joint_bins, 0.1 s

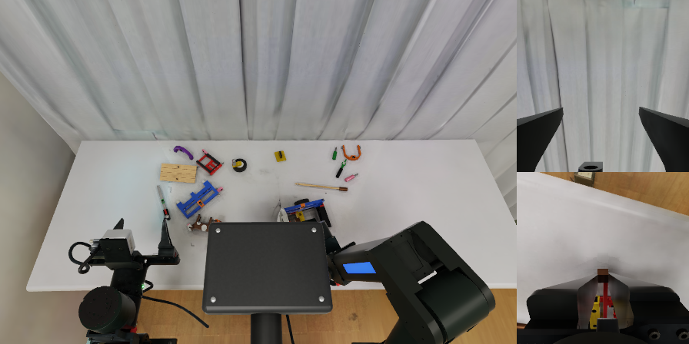R joints 27 105 28 6 2 12, 252 -129 28, 32 9 -94, -27 96 0, 13. L joints 1 5 2 -1 1 0, 246 254 273, 100 3 -7, -3 100 0, 84. Camera 21 13 852, 52 1 -85, 2 -100 0

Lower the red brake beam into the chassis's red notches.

128 129 127 130 128 128 0 128 128 128 128 128 128 255
